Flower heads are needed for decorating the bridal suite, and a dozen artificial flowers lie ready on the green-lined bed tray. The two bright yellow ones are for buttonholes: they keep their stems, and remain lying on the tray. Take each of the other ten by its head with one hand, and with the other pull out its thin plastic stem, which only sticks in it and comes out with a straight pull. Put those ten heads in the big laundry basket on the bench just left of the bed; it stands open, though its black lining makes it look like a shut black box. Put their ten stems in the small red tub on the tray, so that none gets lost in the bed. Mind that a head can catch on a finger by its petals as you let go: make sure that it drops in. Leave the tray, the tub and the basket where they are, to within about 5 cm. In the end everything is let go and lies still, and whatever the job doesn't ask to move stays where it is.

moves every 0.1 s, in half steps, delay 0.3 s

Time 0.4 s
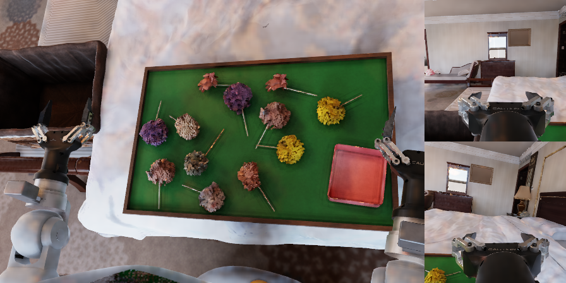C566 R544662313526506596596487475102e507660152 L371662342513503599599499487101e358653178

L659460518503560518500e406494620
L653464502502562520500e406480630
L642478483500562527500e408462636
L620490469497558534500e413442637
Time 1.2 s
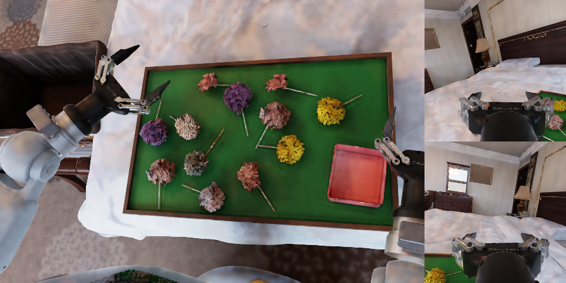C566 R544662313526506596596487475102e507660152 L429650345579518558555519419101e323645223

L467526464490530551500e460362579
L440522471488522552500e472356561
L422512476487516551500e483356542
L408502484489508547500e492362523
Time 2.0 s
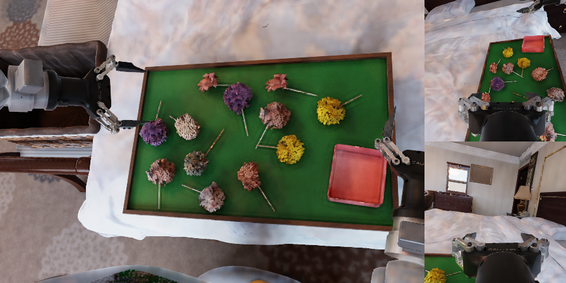C566 R544662313526506596596487475102e507660152 L419657330563576516502519402101e307595253

L434478493495494523500e510432483
L452482495496494515500e510452486
L473488500499494508500e506472491
L487496499e502490496
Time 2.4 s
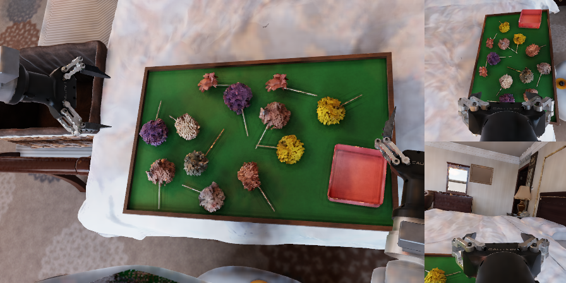C566 R544662313526506596596487475102e507660152 L401654327543590512502512401101e309575250

L496500498
hold
hold
hold
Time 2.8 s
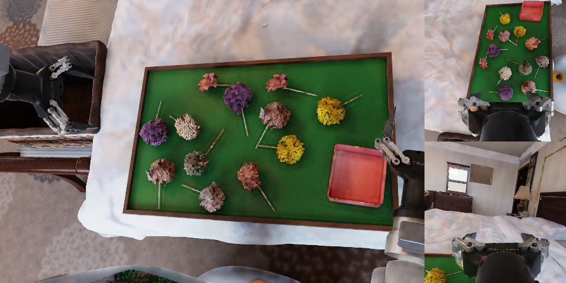C566 R544662313526506596596487475102e507660152 L397652327538592512505511401101e310569249

Re504498499
R502504499499498498500e515494497
R503508498495494496500e530488494
R508514497491492494500e546478489
R512514496490490492500e562470488
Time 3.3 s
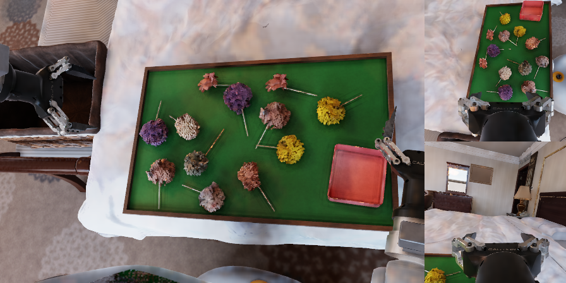C566 R544662313526506596596487475102e508660151 L396652327538592512505511401101e310569248

R513516498487486492500e575462489
R516516498486484490500e586452491
R516514498485482489500e597442495
R516512501484480487500e603432501
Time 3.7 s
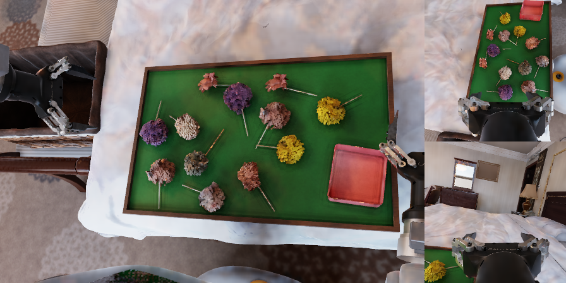C566 R545664313520511597597482482102e518655150 L396652327538592512505511401101e310569248

R513508505481478487500e607422510
R509504509481478487500e611412522
R503500515481476487500e611402532
R495498521480474485500e608394546
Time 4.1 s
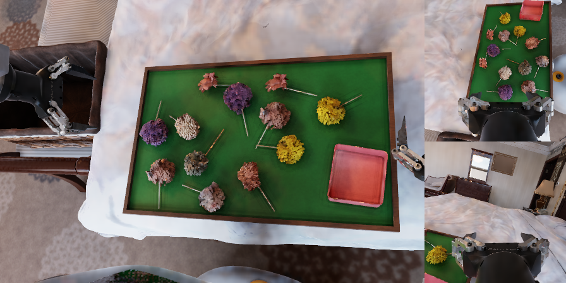C566 R547666313508520598597475497102e537643150 L396652327538592512505511401101e310569248

R487494526480472485500e604388561
R472492530479470488500e595384575
R461490535479470488500e585382589
R446490538479468488500e573382603
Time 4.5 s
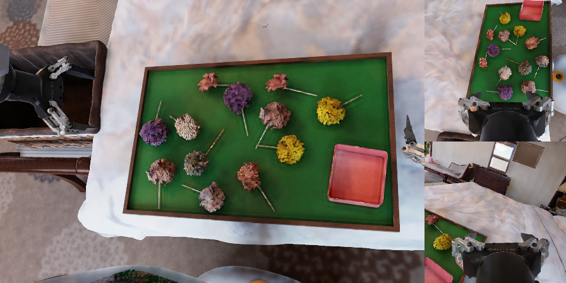C566 R547666316496532595594469515102e556627155 L396652327538592512505511401101e310569248

R428492541478466489500e560384617
R414494538478466489500e544390625
R400496536479466491500e527398632
R386502529478466493500e512404638
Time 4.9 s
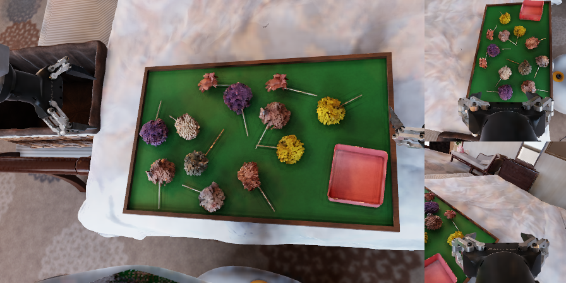C566 R537664323477548585585467542102e574601175 L396652327538592512505511401101e310569248

R376508522479466495500e499412640
R368510515479466495500e484424641
R360516503479468495500e472436637
R359516494480470497500e463446631
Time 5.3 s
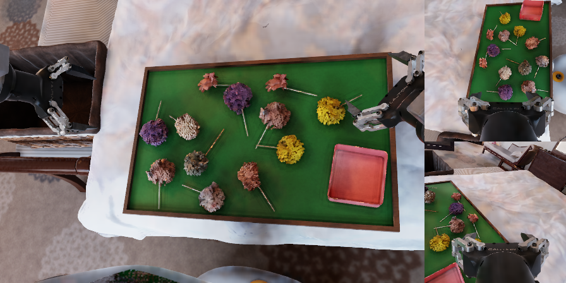C566 R516663330461561569571472565102e579581202 L396652327538592512505511401101e310569248

R361520483480470499500e454454623
R368522476480472499500e449464615
R374520471483474500500e448472603
R384520464484476499500e447480591
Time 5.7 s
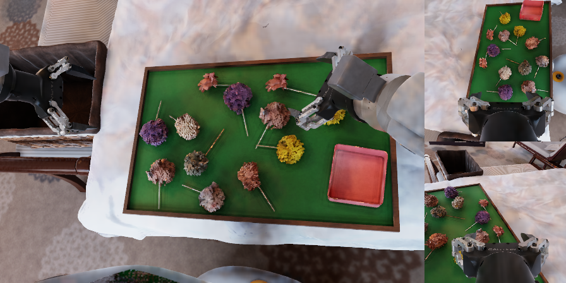C566 R488665330449570549554482582102e574568228 L396652327538592512505511401101e310569248

R399518464486480500500e451486576
R414516465488482501500e454490564
R430512471490486500500e462494551
R449508477493490500500e471498535
